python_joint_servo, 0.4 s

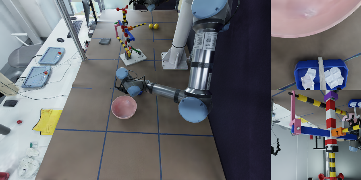R joints 51 -85 121 -9 107 -149, 446 -220 479, 47 86 -22, -88 48 1, 44. L joints -55 -93 -95 -127 -147 -118, 418 434 107, -19 -36 -91, 88 -47 0, 45. Camera 360 1117 1016, 3 -58 -82, -100 -4 -2
right.servo_j([0.892, -1.492, 2.118, -0.151, 1.871, -2.608])
right.gripper.move(0.044)
left.servo_j([-0.955, -1.626, -1.666, -2.218, -2.568, -2.063])
left.gripper.move(0.045)

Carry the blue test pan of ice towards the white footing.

right.gripper.move(0.045)
left.servo_j([-0.955, -1.626, -1.667, -2.216, -2.568, -2.062])
left.gripper.move(0.000)
